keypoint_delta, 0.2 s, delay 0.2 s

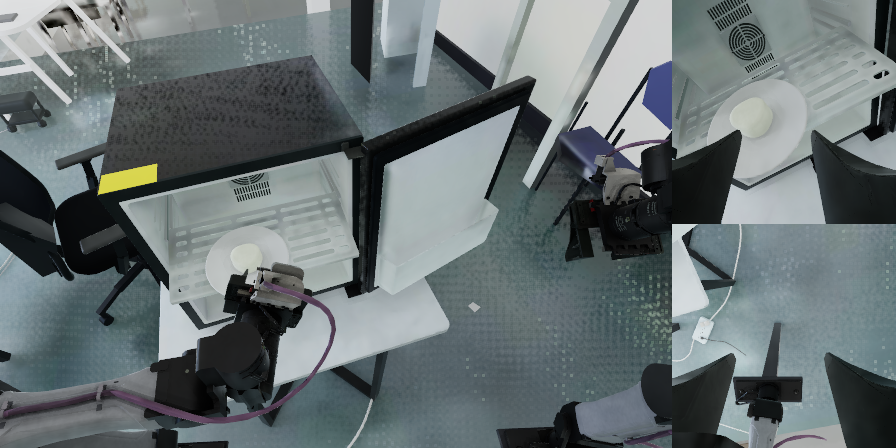R 479 561 405, -2 88 47, 100 1 3, 87. L -129 503 321, 3 0 100, 93 36 -3, 66. Camera 861, -2 75 66, 100 3 0

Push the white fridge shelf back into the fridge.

R500500500 L522525492473537499553457500
